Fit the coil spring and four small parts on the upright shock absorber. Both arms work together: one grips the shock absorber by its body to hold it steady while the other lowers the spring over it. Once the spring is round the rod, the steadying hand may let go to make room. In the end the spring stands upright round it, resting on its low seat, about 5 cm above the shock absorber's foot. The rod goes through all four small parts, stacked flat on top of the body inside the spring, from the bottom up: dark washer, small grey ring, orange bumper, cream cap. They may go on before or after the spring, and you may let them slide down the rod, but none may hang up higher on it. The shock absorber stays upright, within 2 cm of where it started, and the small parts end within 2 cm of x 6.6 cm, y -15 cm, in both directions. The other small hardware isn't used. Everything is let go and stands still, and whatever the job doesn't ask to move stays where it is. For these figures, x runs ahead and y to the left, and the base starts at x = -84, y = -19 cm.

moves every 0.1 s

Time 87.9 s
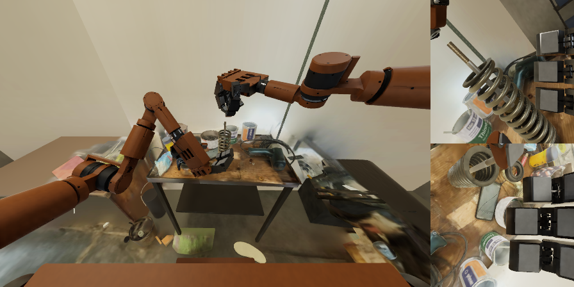C536 R519555378502600499485500401017e631510292 L499590360546500589589500454060e422586311 E500536

R488510482
R493505490
R498501498
hold
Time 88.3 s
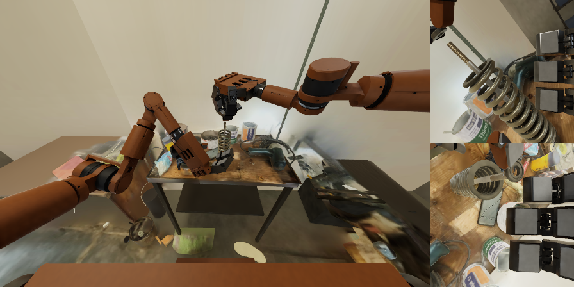C536 R516557374502600499484499401017e630510292 L499590360546500589589500454060e422586311 E500536

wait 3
R501503500
R501506500
R500507501
R500507501
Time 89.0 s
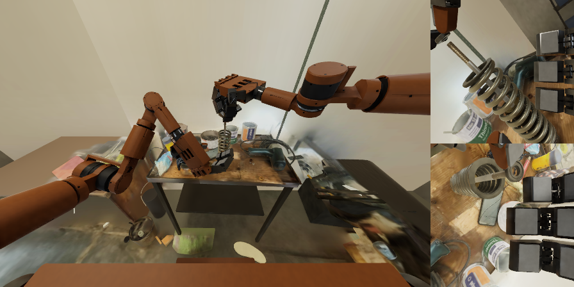C536 R516559374502600499484500401017e630511293 L499590360546500589589500454060e422586311 E500536

R500504500
hold
hold
hold
R500503500
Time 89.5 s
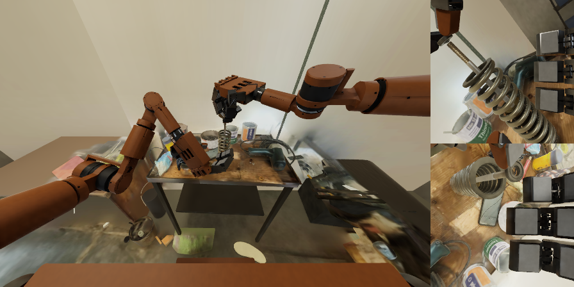C536 R516560374502600499484500401017e630512294 L499590360546500589589500454060e422586311 E500536

R500505500
R500507500
R500507500
R500504500
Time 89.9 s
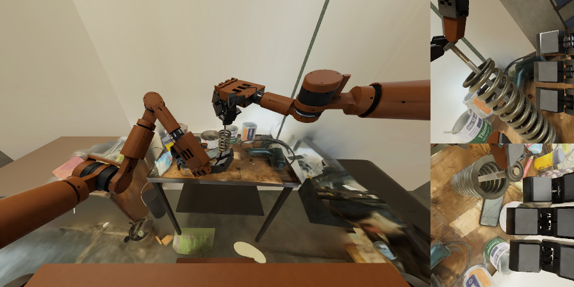C536 R516563374502600499484500401017e631514295 L499590360546500589589500454060e422586311 E500536

hold
hold
hold
R500503500
R500506500
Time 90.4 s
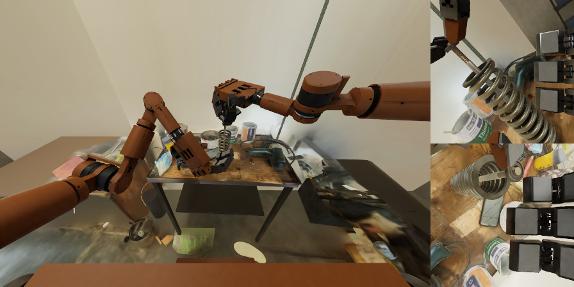C536 R516563374502600499484500401017e631514296 L499590360546500589589500454060e422586311 E500536

R500505501500501500524
R500502500500501500524
R500500500500500500506
hold
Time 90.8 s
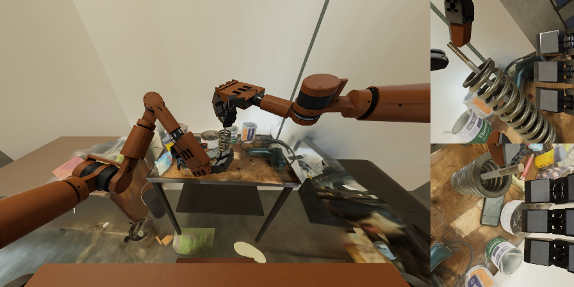C536 R516564375502600499482500402039e631515296 L499590360546500589589500454060e422586311 E500536

hold
hold
hold
hold
